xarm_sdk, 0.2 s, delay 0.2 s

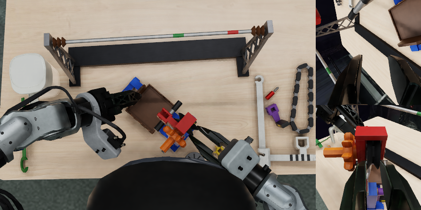R 172 -50 200, 63 74 -25, 76 -65 -2, 14. L 242 74 163, 35 -67 -65, -11 67 -74, 31. Camera 109 20 821, 18 0 -98, 2 -100 0
right.set_servo_cartesian([172.1, -49.9, 200.2, -176.0, -75.3, 45.3])
right.set_gripper_position(144)
left.set_servo_cartesian([242.2, 73.6, 162.5, -131.5, 9.1, -160.8])
left.set_gripper_position(322)

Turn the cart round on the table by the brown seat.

right.set_servo_cartesian([171.9, -49.7, 200.2, -175.9, -75.3, 45.3])
right.set_gripper_position(0)
left.set_servo_cartesian([249.9, 78.0, 141.3, -143.3, 17.1, -178.3])
left.set_gripper_position(335)
